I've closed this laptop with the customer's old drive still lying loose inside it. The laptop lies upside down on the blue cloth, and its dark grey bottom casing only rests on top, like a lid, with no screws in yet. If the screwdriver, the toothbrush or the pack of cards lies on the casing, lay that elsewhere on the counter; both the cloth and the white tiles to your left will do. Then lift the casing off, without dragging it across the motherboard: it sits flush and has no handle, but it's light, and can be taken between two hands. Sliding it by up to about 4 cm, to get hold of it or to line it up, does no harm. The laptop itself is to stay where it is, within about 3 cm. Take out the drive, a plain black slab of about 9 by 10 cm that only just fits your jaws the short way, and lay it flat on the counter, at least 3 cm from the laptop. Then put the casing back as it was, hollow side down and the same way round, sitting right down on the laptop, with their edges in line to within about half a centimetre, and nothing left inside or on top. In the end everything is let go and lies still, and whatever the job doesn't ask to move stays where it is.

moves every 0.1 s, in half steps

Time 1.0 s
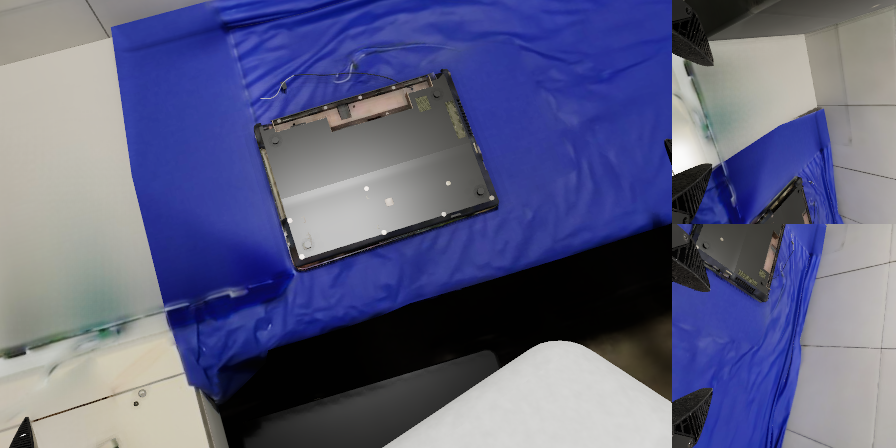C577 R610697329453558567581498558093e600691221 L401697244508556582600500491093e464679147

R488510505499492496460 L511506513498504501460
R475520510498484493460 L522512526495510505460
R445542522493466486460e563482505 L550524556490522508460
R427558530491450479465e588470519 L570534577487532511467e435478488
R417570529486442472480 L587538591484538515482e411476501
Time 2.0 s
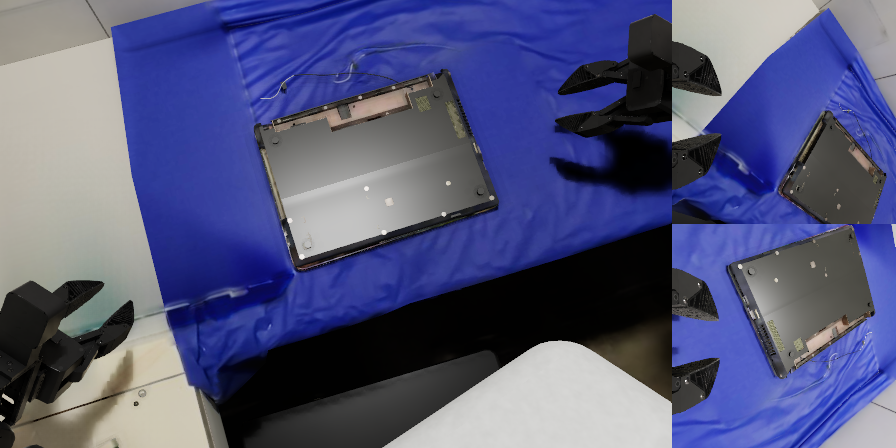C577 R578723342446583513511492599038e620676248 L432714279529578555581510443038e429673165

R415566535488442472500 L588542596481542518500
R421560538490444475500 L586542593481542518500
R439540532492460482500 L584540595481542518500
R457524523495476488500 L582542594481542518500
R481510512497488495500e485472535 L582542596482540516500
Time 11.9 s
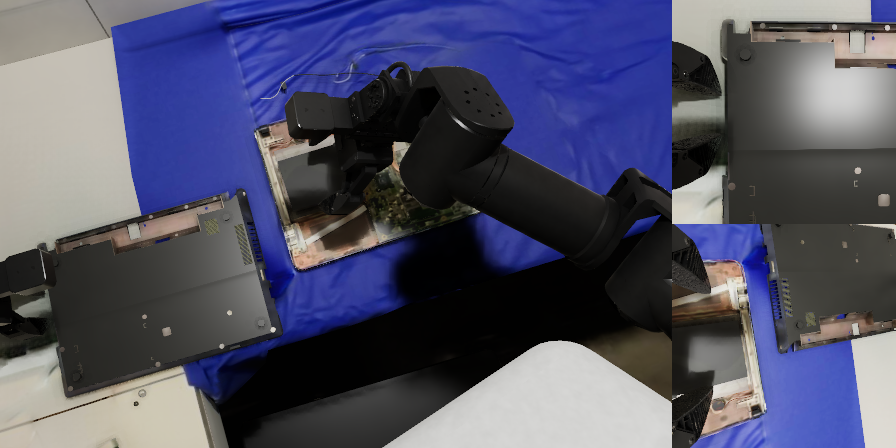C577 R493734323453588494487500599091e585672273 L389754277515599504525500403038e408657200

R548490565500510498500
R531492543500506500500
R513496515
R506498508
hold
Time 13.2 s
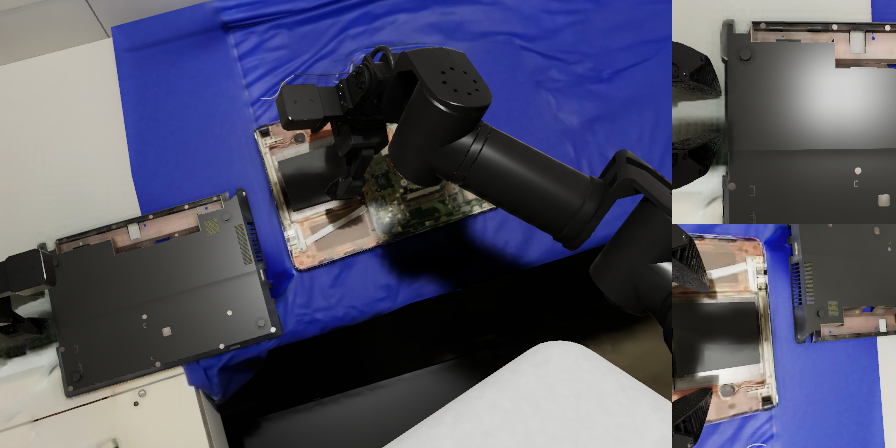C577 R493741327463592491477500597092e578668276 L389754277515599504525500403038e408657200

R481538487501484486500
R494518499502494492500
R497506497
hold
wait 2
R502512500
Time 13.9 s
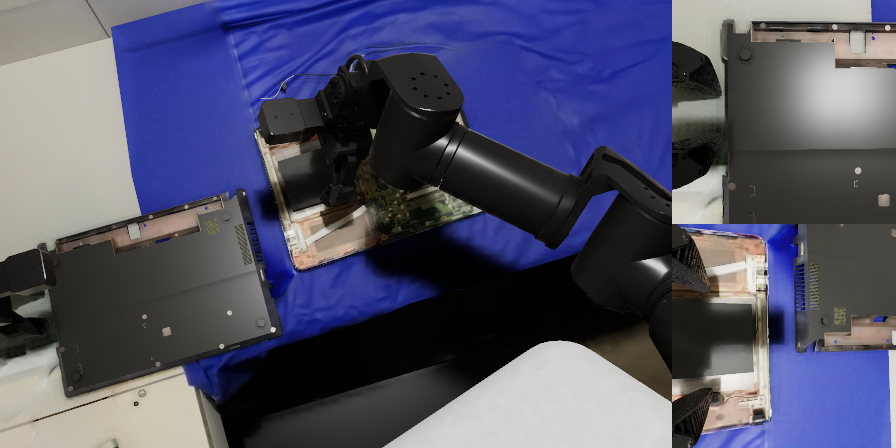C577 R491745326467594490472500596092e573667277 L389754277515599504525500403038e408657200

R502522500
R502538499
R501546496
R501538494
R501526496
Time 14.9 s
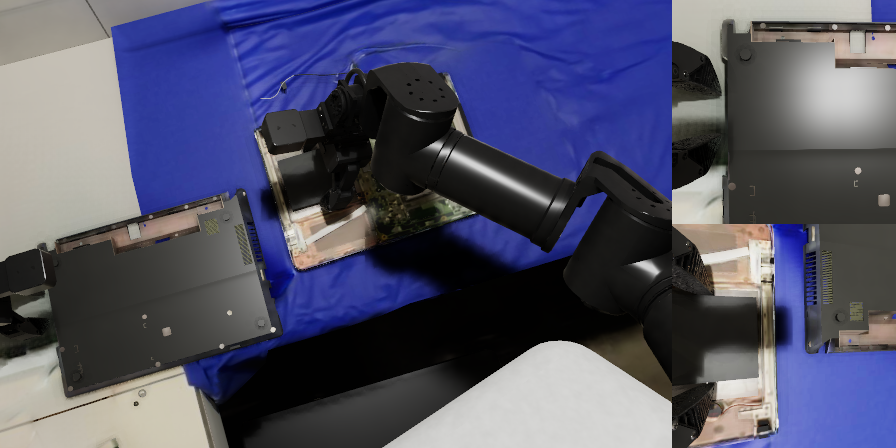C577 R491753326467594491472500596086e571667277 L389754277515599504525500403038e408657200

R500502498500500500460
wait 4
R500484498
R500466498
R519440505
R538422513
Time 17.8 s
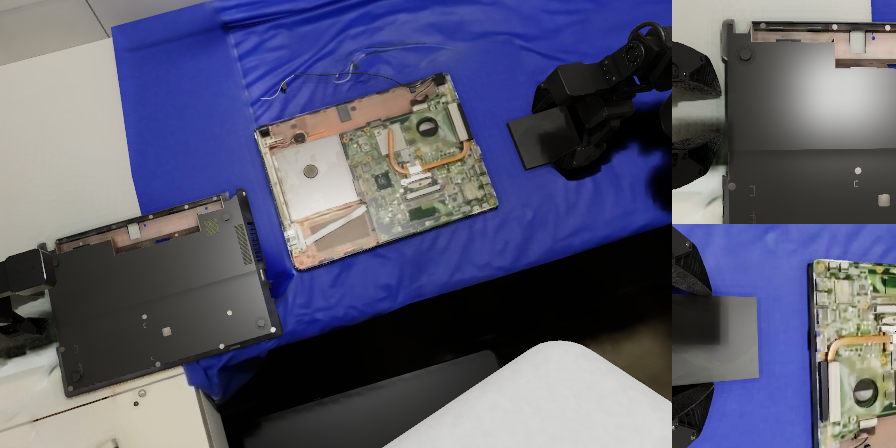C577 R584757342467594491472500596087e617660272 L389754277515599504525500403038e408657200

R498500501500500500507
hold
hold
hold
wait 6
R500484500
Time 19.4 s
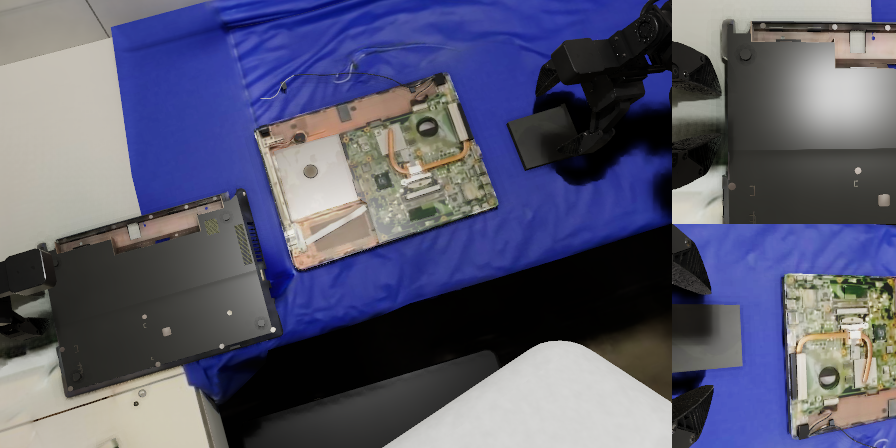C577 R578740341467594491474500597080e626656269 L389754277515599504525500403038e408657200

R381484446499496506460
R380494450499498506465e481536487
R378500450499498506480e467544490
R375498447498498508489
R380498450499500506500
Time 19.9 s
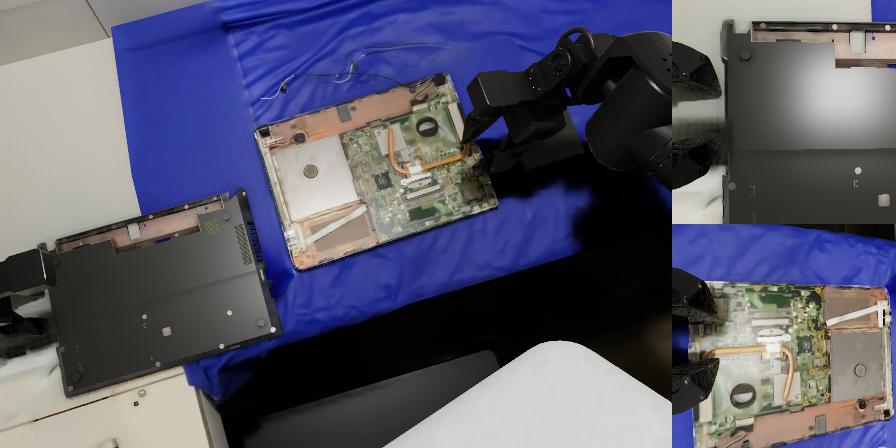C577 R548739329463592490474500597038e620664267 L389754277515599504525500403038e408657200

R378500450499500506500
R377502445499498506500
R379500448499498506500
R378500450499498506500e429540497
R378498452499498506500e423540494
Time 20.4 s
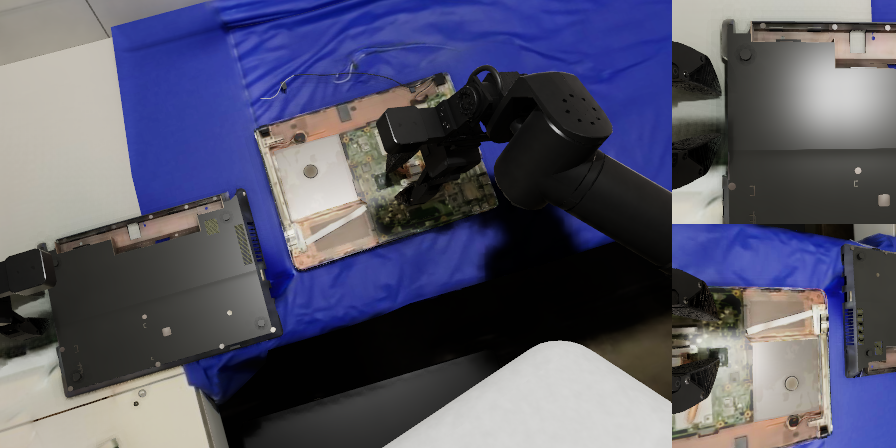C577 R519739318459591490474499597038e605672267 L389754277515599504525500403038e408657200

R377500445497498505500
R381500446497500505500
R380500450499500506500
R382500451
R388500454499500504500
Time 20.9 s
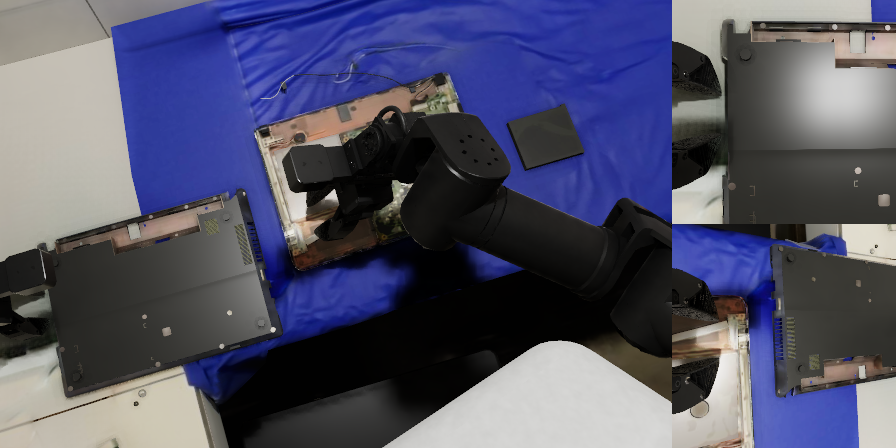C577 R489739306455589488475500597038e586678266 L389754277515599504525500403038e408657200

R394500455499500506500
R425502469
R452502478
R481502493
R493502496
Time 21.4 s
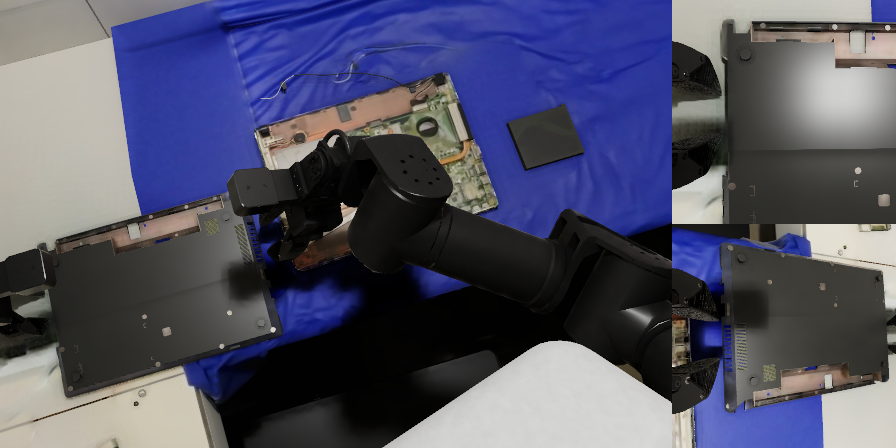C577 R475739300453588488475500597038e574678264 L389754277515599504525500403038e408657200

hold
hold
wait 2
R498518500
R498536500
R497560495
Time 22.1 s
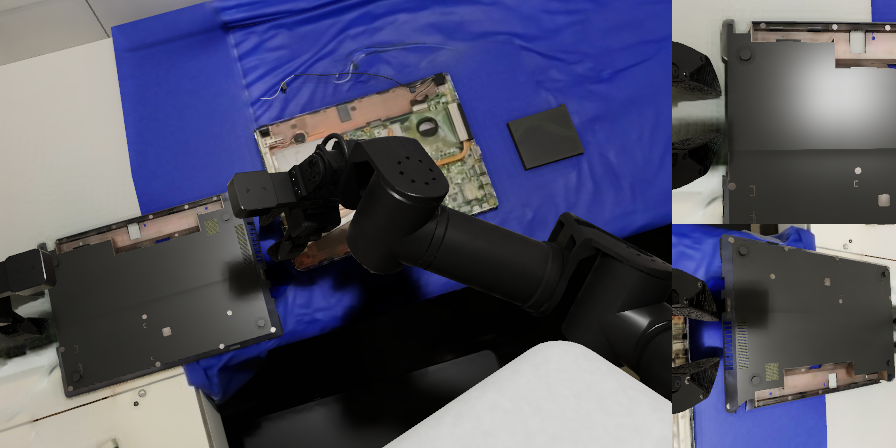C577 R474744300453588489475499597038e573679264 L389754277515599504525500403038e408657200

R496572493
R498558493e496500499 L502500500500500498500
R499538494e500494508
R496518501 L508500502501500496500
R492510498 L513500505501500494500
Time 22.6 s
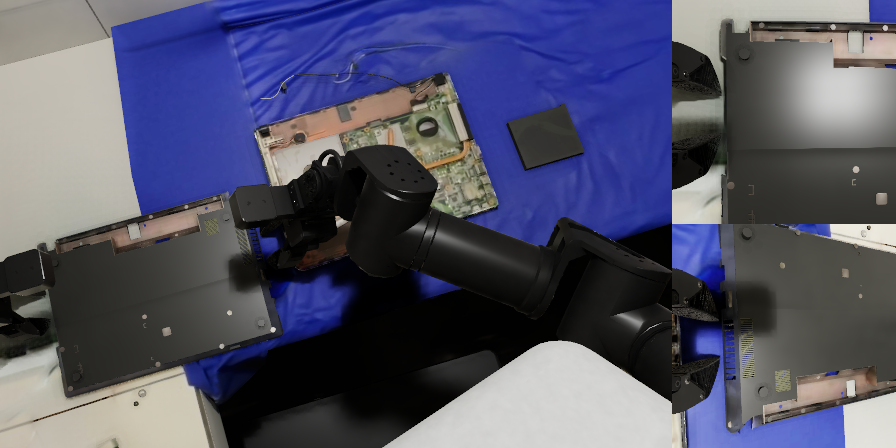C577 R473754299454588488475500597038e572679263 L389754277516599504525500403038e408657200

R485500492500498502500 L518500509
R481494487 L522502512501500496500
R481490487499498504500e499490512 L526500512503502495500
R475486484499496506500e498488516 L532502514503504495500
R477486484499494506500 L532502512503504495500
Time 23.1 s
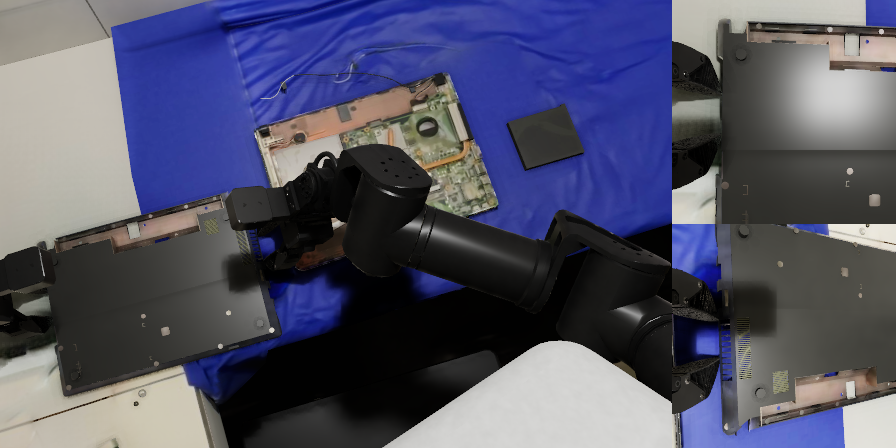C577 R472755299454588488476500597038e571677265 L390753278517599505526500403038e408657200

R477486484499496506500 L532502512501504494500
R477486484499496506500 L530502511502504492500
R477486484499496506500 L530502511502504492500
R477486484499496506500 L530502511503504495500
R477486484499496506500 L530502511503504495500
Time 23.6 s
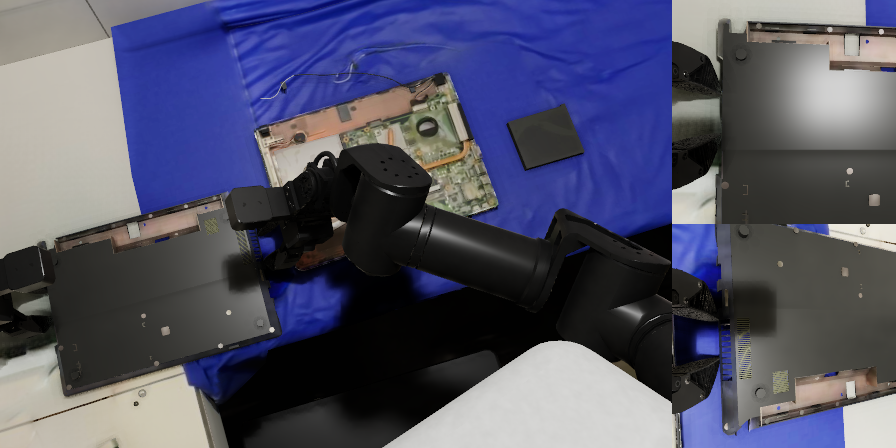C577 R472755299454588488476500597038e571677265 L390753278517598505526500403038e408657201

R477486484499496506500 L530502511503504495500
R477486484499496506500 L530502511503504495500
R477486484499496506500 L530502511501504494500
R477486484499496506500 L530502511501504494500
R477486484499496506500 L530502511503504495500
R477486484499496506500 L530502511503504495500
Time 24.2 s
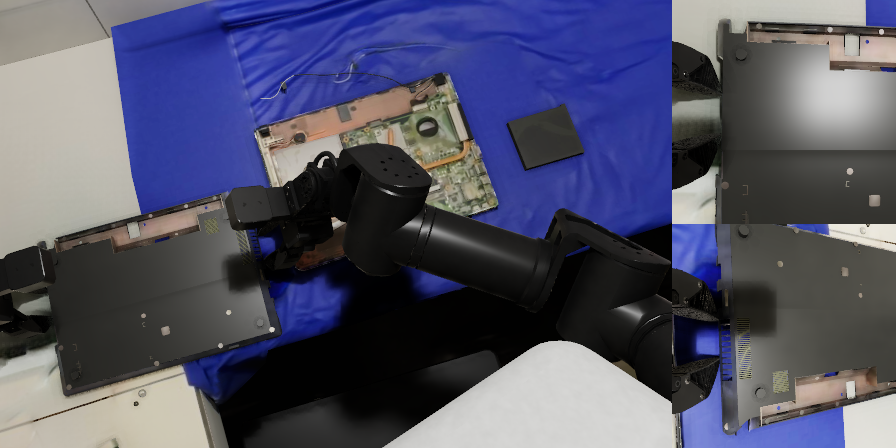C577 R472755299454588488476500597038e571677265 L390753278517598505526500403038e408657200

R478486482499496506500 L530502511501504494500
R478486482499496506500 L530502511501504494500
R477486484499494506500 L530502511503504495500
R476486482499494506500 L530502511503504495500
R476486482499496506500 L530502511501504494500
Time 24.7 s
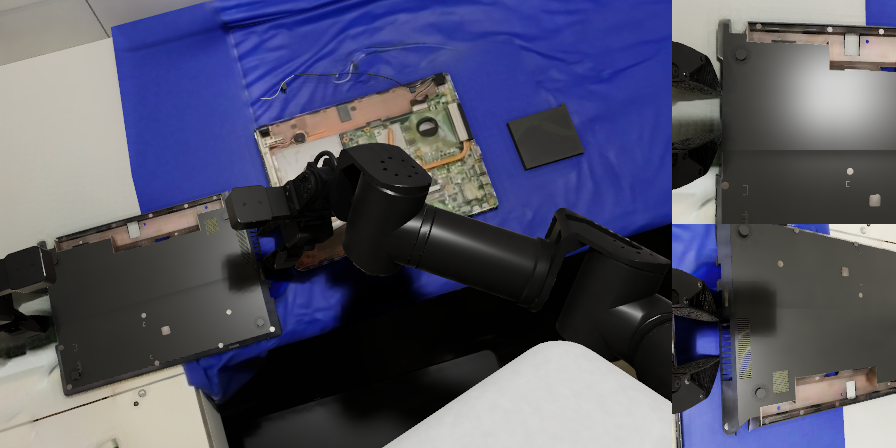C577 R472755300454588488476500597038e571677265 L390753278517599505526500403038e408657200

R476486482499496506500 L530502511501504494500
R476486482499496506500 L530502511503504495500
R476486482499496506500 L531504510503504495500
R476486482499494506500 L531502510501504494500
R476486482499494506500 L531502510502504492500
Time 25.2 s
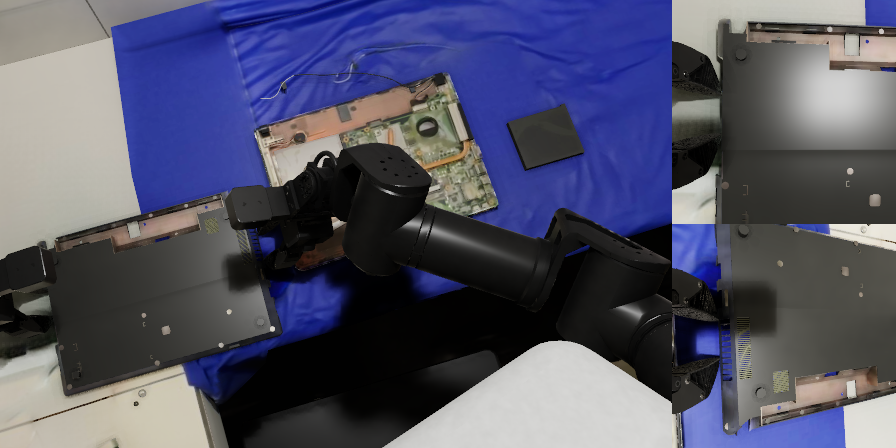C577 R472755300454588489476500597038e571677265 L390753278517599505526500403038e408657200

R476486482499496506500 L530502511502504492500
R476486482499496506500 L530502511503504495500
R476484482499496506500 L530502511503504495500
R476484482499496506500 L530502511503504495500
R476486482499496506500 L530502511501504494500
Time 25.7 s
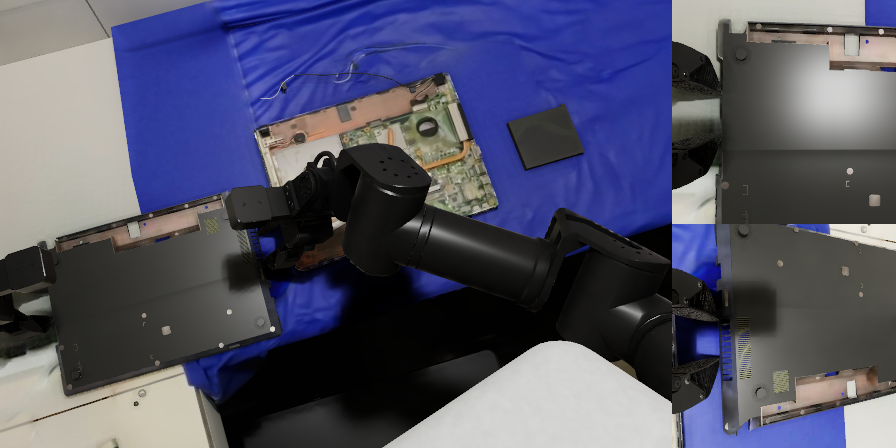C577 R472755300454588489476500597038e571677265 L390753278517598505526500403038e408657200

R476486482499494506500 L530502511501504494500
R476476480499494506500 L530492511501504494500
R475468477499494506500 L531484510503504495500
R474446479499494506500 L530462511503504495500
R476428482498494508500 L529446509503504495500
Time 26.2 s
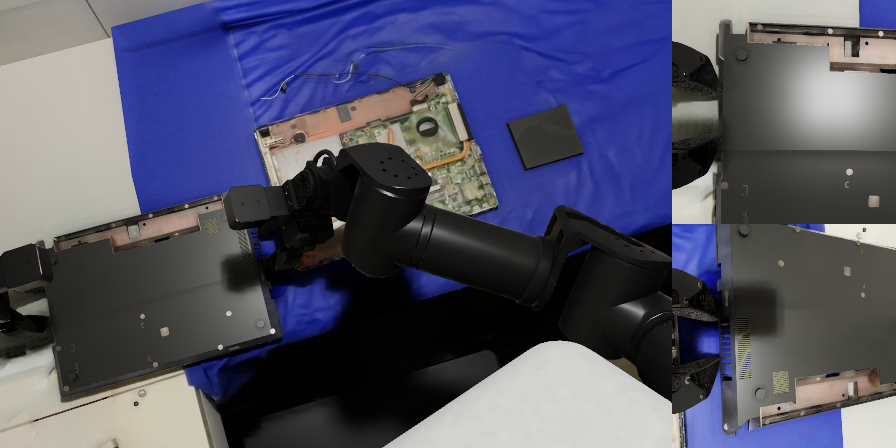C577 R473751299455588488476501597038e572676266 L391749278517599504526500404038e407656199

R482416491500494508500 L535436517504504493500
R491414496501494506500e519476533 L543434519502504492500
R521436515501494504500e539476534 L576454535504504493500
R548460532501492504500 L603476550504504493500
R567480537499494504500 L624494557502506490500
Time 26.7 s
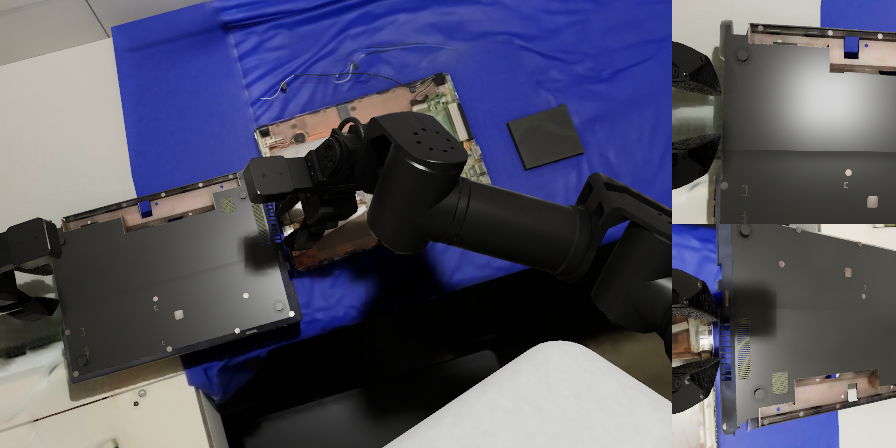C577 R483740305456589488475501597038e582672272 L401738284518598505527500404038e406654198

R569482539 L624498559504506491500
R569484539501496504500 L624498559504506491500
R569486537500494502500 L626498558502506490500
R569488537500494502500 L624496559502504492500
R568488541 L625496559502504492500
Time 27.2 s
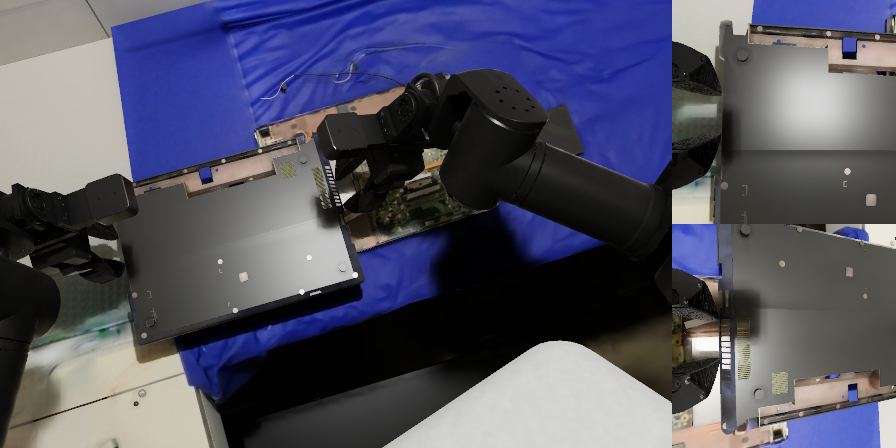C577 R505739318457590488474500597038e597668274 L423738296520598505528500404038e414663208

R569488539500496502500 L626496558504506491500
R569488539 L628496556504506491500
R564488540499494504500e532490497 L626494556502504490500
R566490543499494504500e526490496 L628494556502506490500
R564492540 L626494556502506492500
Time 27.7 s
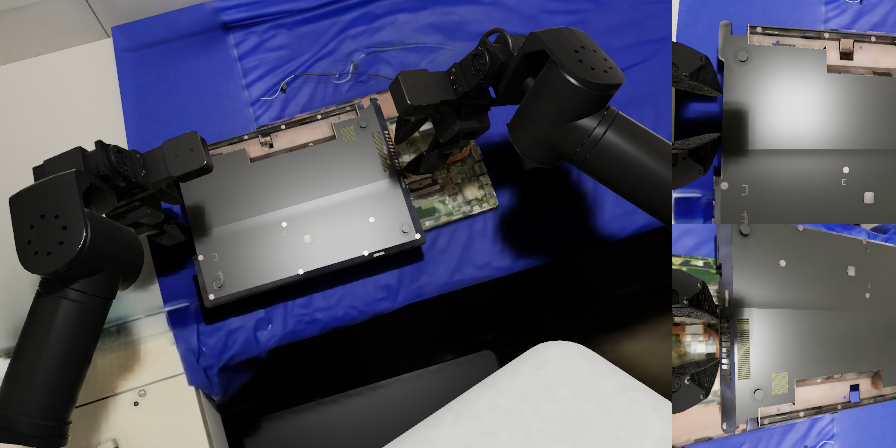C577 R528739332459591489473500596038e607664275 L446738309523597507528500404038e425669220

R565492538497496503500 L627494554502506492500
R564488540500496502500 L627494554502504492500
R560488541 L625494553502504492500
R557492543499496504500 L623496553502506490500e561496560
R554498542499496504500 L622500550502506490500e562492558
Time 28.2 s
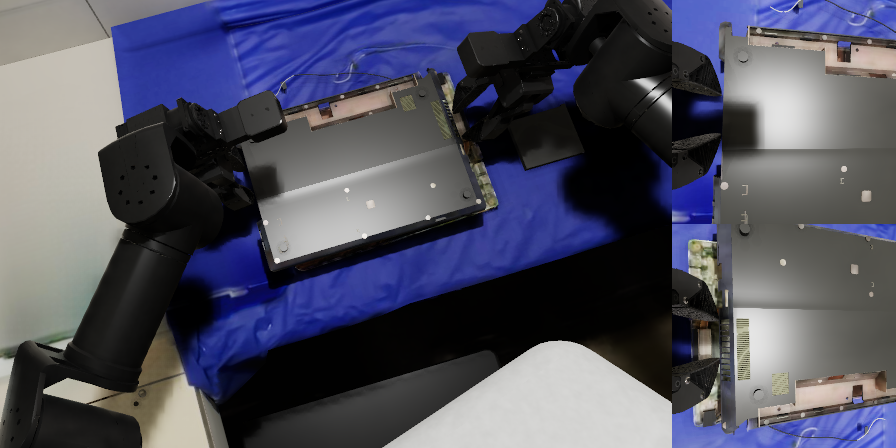C577 R550740344462592489473500596038e611659276 L469738322525596508529500404038e438670233

R523516524499496506500 L591520532501506494500
R496536507499496506500 L564538518501506494500
R472536495499494506500e462520503 L540536504499504494500
R467522492499494506500e469518501 L537524499499504494500
R465504491498496508500 L533508500501504494500
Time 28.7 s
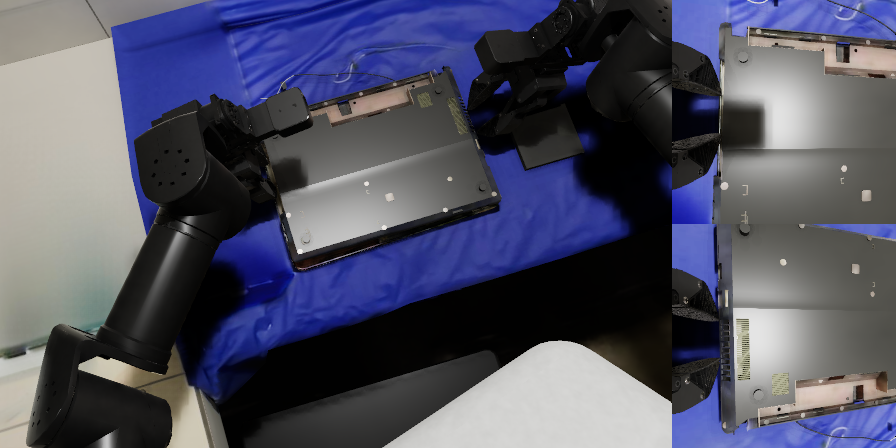C577 R556748348463592489473501596038e607660278 L475746325526596508529500404038e445670238

R467496492500496508500 L535500500501504494500
R467492492500496508500 L534494502501506494500
R467492492500494508500 L534492502501506494500
R467490492500494508500 L534492502501506494500
R466490494501496506500 L534492502501504494500
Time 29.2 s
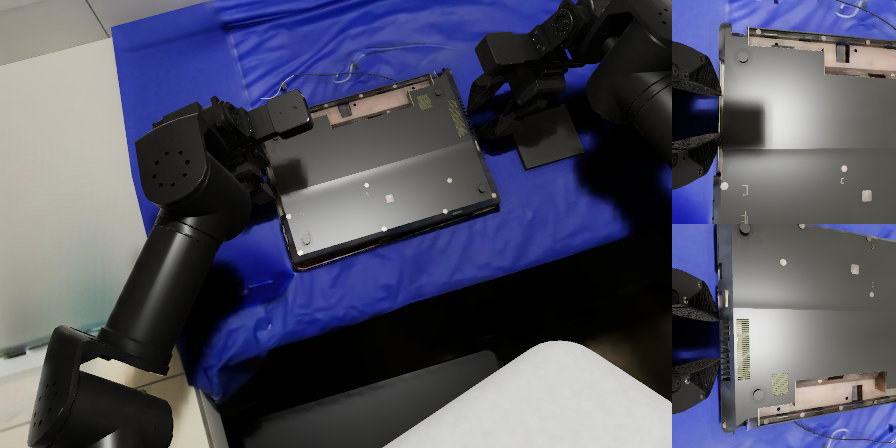C577 R556748347462592489473501596038e607660278 L475747325526596508529500404038e445671238

R466490494501496506500 L534492502501504494500
R465490491500496508500 L534492502501506494500
R467490492500496508500 L536490503501506494500
R466490494500494508500 L534490502501506494500
R466488494500494508500 L534492502501504494500
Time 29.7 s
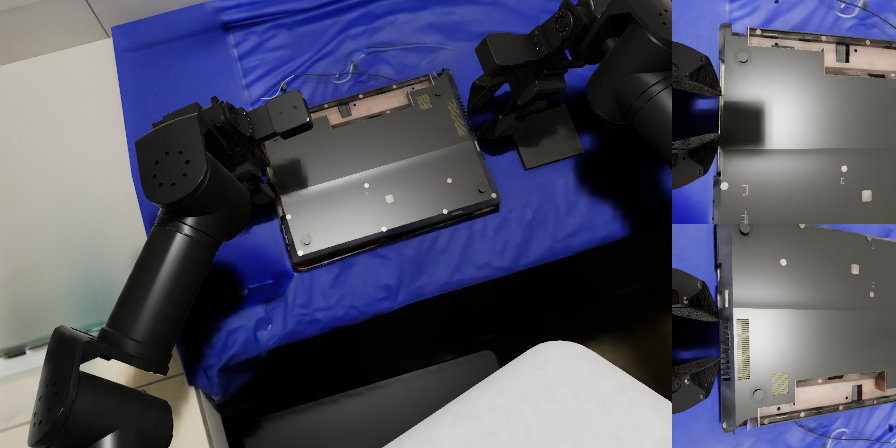C577 R556748347462592489472500596038e607661278 L475747325526596508529500404038e445671238

R466490494499496506500 L534492502501504494500
R467490492499496506500 L534490502501506494500
R465490491501496506500 L534490504501506494500
R465490491500494508500 L534492504501506494500
R467492492500494508500 L534492502501504494500
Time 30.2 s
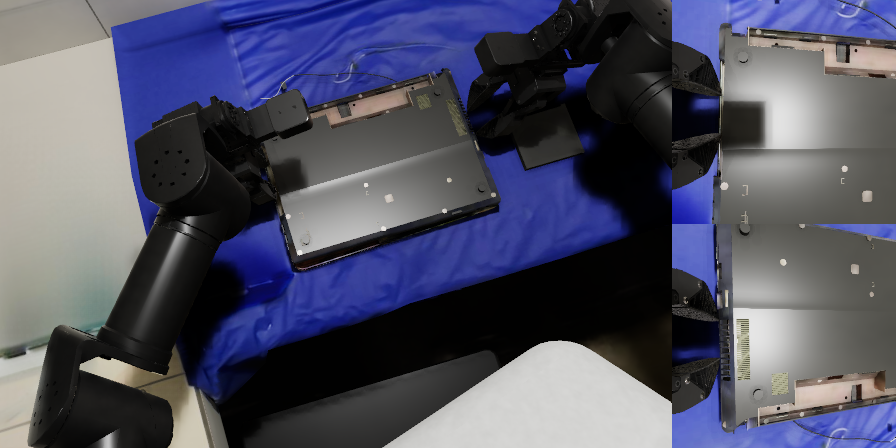C577 R556748348462592489472500596038e607660278 L475747325526596508529500404038e445671238

R469492492499496506500 L536490503501504494500
R465490493499496506500 L534490502501506494500
R465490493500496508500 L534492502501506494500
R465490491500494508500 L534492502501506494500
R465490491500494508500 L533492502501504494500
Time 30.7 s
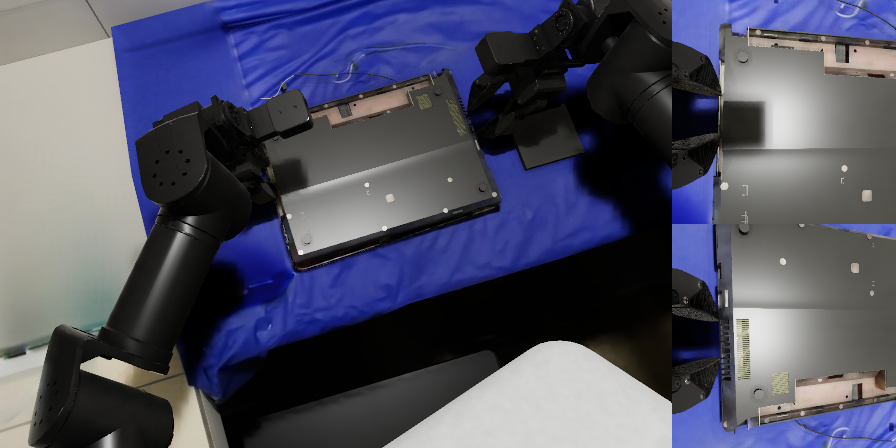C577 R556748348462592489473501596038e607660278 L475747325526596508529500404038e445671238

R465490491500494508500 L534492502501506494500
R465490491499496506500 L534492502501506494500
R465492493502494507500 L534496502505504495500
R464494495506494510500 L534502502507504496500
R463498493508492510500 L533504500509504496500
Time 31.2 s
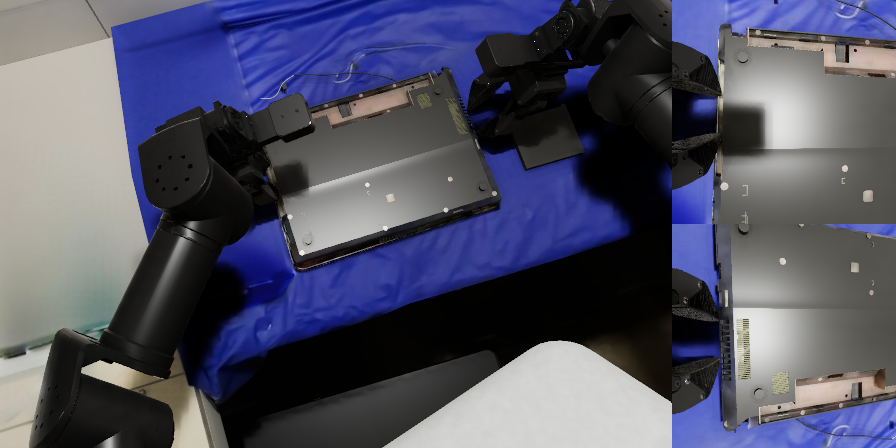C577 R556749348462592491473498596038e607661277 L475748325525596510529503404038e445672237

R463500491506494510500 L533502502509504496500
R463500491504494509500 L533500502505504495500
R464500489502494509500 L534500502503506495500
R463496491500494508500 L533498502501506494500
R465494491499494506500 L535496500501506494500
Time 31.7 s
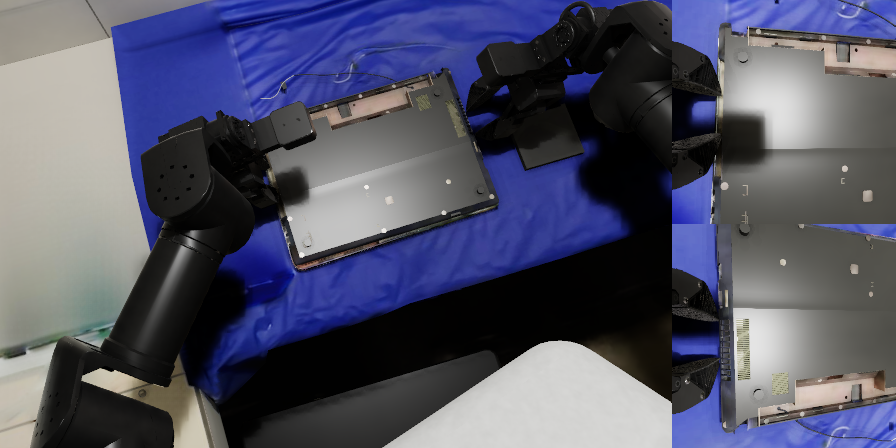C577 R556750348461592493472495596038e608662276 L475750325524596513529506405038e445673235

R465492491499494506500 L535494500501504494500
R465492491501494506500 L535492500501504494500
R466492490500496508500 L534492502501504494500
R466492490500496508500 L534492502501506494500
R466492490498494508500 L534492502501506494500
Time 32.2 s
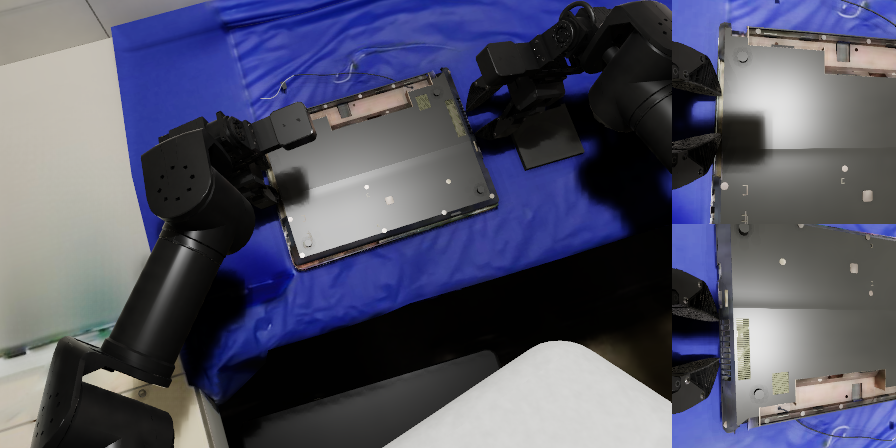C577 R556750349461592493472495596038e608662276 L475750325524596513530506405038e445673235

R466492490499494506500 L534492502501506494500
R466492490499496506500 L534492502501506494500
R466492490501494506500 L533492502501504494500
R466492490500494508500 L533492502501504494500
R466492490500494508500 L534492502501504494500
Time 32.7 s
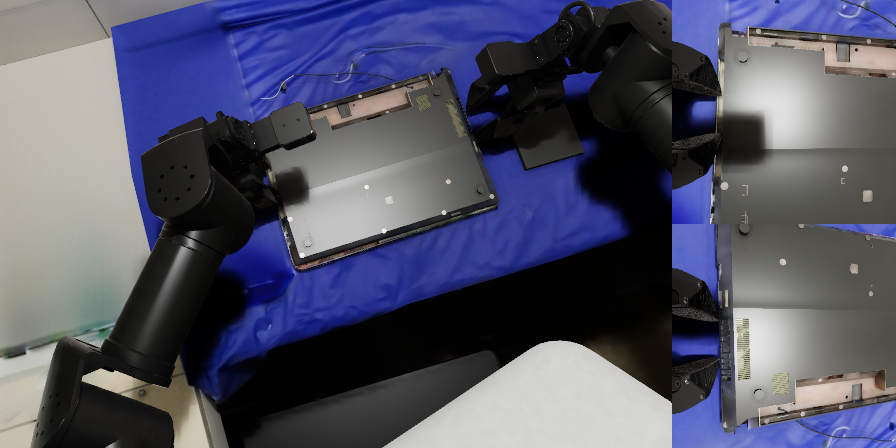C577 R556750348461592493472495596038e608662276 L475750325524596513530506405038e445673235

R466492490500494508500 L534492502501506494500
R466492490501496506500 L534492502501506494500
R466492490499496506500 L534492502501506494500
R466492490498494508500 L534492502501506494500
R466492490498494508500 L534492502501504494500
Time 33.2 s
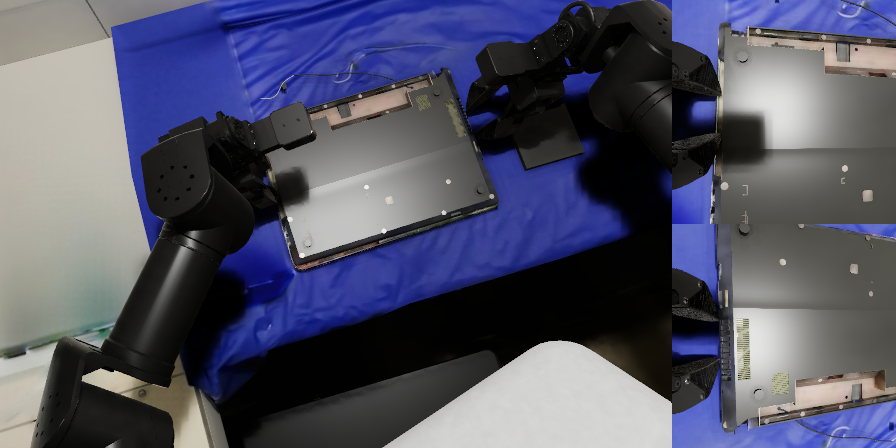C577 R556750348461592493472495596038e608662276 L475750325524596513529506405038e445673235

R466492490500494508500 L534492502501504494500
R466492490501496506500 L534492502501504494500
R466492490499496506500 L534492502501506494500
R466492490498494508500 L534492502501506494500
R466492490498494508500 L534492502501506494500
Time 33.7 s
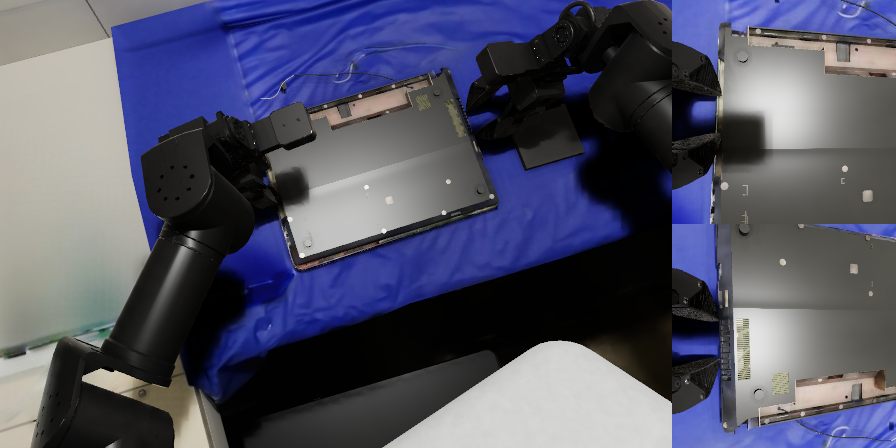C577 R556750348461592493472495596038e608662276 L475750325524596513529505405038e445673235

R466492490501494506500 L534492502501506494500
R466492490501494506500 L534492502501504494500
R466492490499494506500 L534492502501504494500
R466492490498496508500 L534492502501504494500
R466492490498496508500 L534492502501506494500
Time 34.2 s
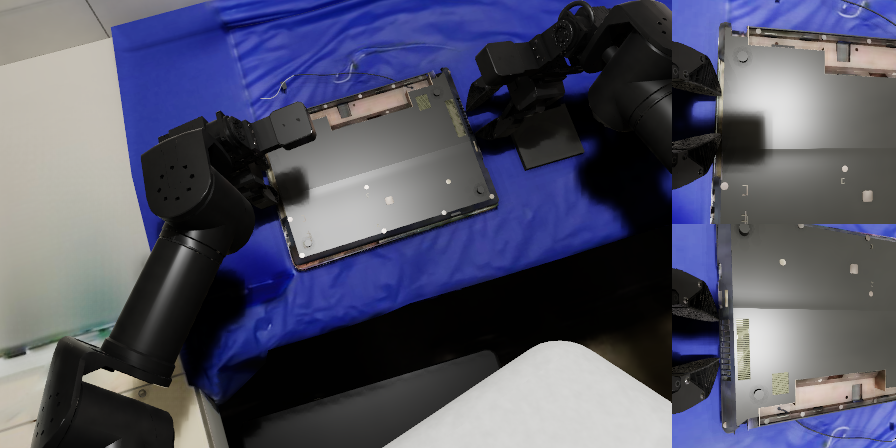C577 R556750348461592493472495596038e607661277 L475750325524596513530505405038e445673235

R466492490500494508500 L534492502501506494500
R465492491500494508500 L534492502501506494500
R484496496493498502500 L516496500495504495500
R506502501488502499500 L497500497488504497500
R513500505492502500500 L486498497492502498500
R521498507 L478498497
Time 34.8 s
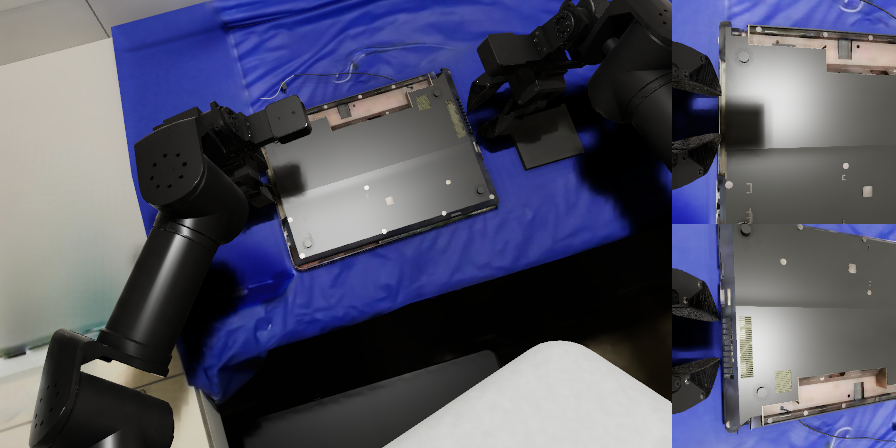C577 R557751349461591489472500596038e605660279 L474749325526596508528501404038e444671237

R521480505 L479482493
R520462503 L485466492
R521422505 L483428494
R528396505 L473398493
R523408508 L473408502
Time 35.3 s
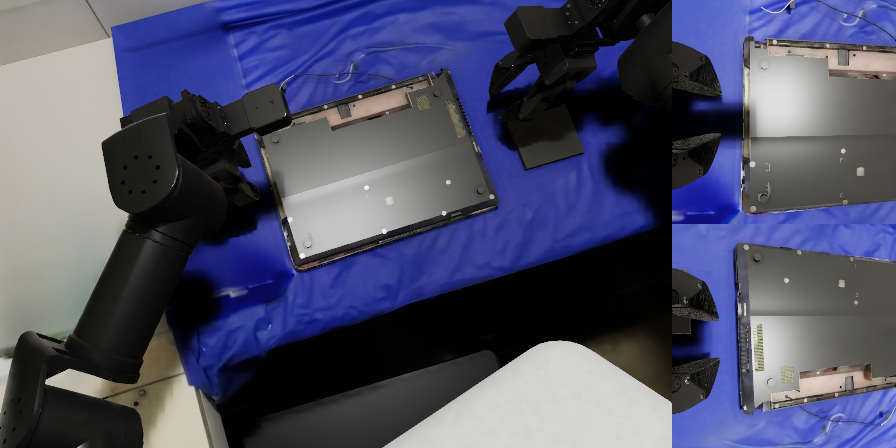C577 R563735350461591488473501596038e613656278 L469735322526596507528499404038e438669235

R515436506 L481436504
R506470501 L492472500
R503488503 L497490503
hold
Le493492502
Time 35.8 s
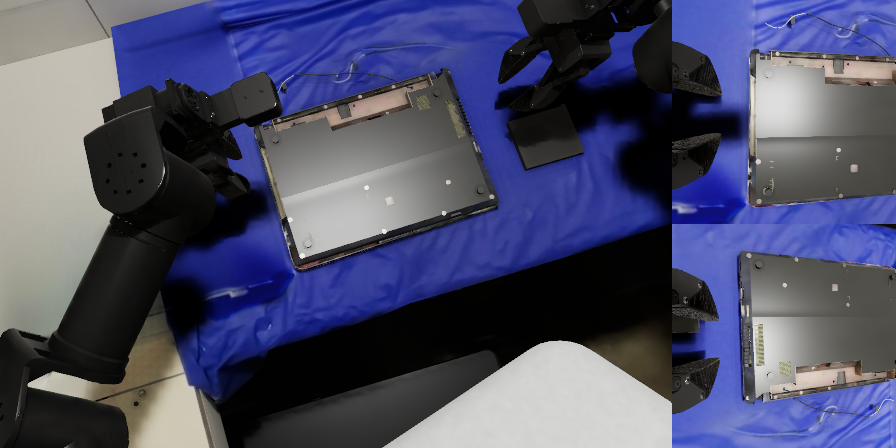C577 R564730351461591489473500596038e616654277 L467729322526596508528500404038e435667235

Le493492502
hold
hold
hold
hold
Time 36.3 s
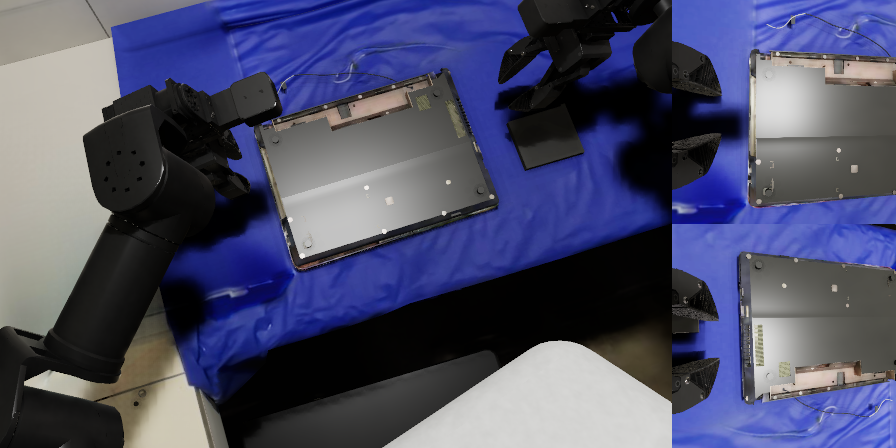C577 R564730350461591489473500596038e616654277 L467729322526596508528500404038e434666235

hold
hold
hold
hold
hold
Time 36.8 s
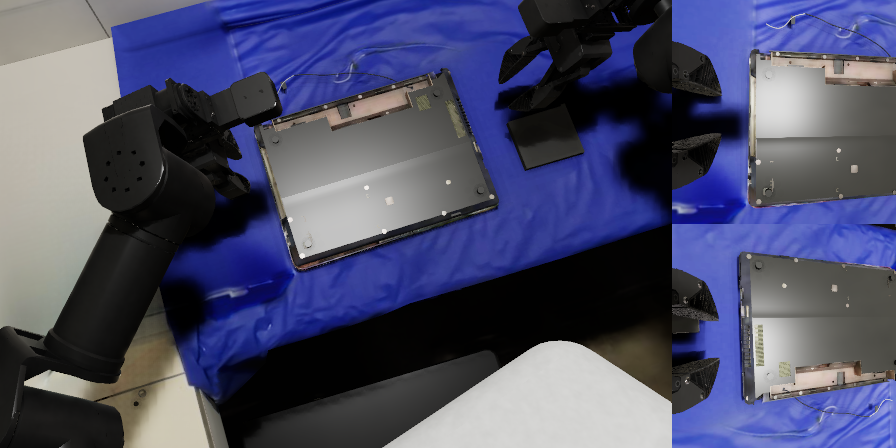C577 R564730350461591489473500596038e616654277 L467729322526596508528500404038e434666235

hold
hold
hold
hold
hold
